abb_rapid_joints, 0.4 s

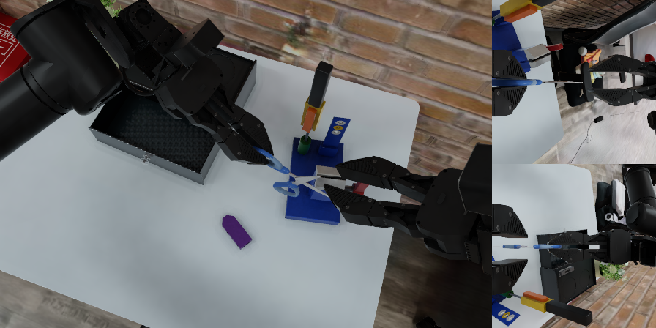R joints -36 -54 20 -136 -60 64 34, 390 -33 257, 16 80 -58, 98 -20 1, 28. L joints -45 52 -38 -105 29 27 -79, 411 87 202, -16 -81 -57, -98 19 0, 9. Camera 174 15 771, 35 14 -93, 38 -93 0
T_ROB_R: MoveAbsJ [-36.3,-53.8,20.2,-136.5,-59.9,63.9,33.9], vmax, fine, tool0;
T_ROB_R: g_MoveTo 28.2;
T_ROB_L: MoveAbsJ [-44.8,51.6,-37.7,-104.7,29.1,27.3,-78.5], vmax, fine, tool0;
T_ROB_L: g_MoveTo 8.8;

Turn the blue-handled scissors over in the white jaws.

T_ROB_R: MoveAbsJ [-37.3,-48.2,26.6,-135.0,-56.1,64.7,30.1], vmax, fine, tool0;
T_ROB_R: g_MoveTo 13.6;
T_ROB_L: g_MoveTo 0.0;
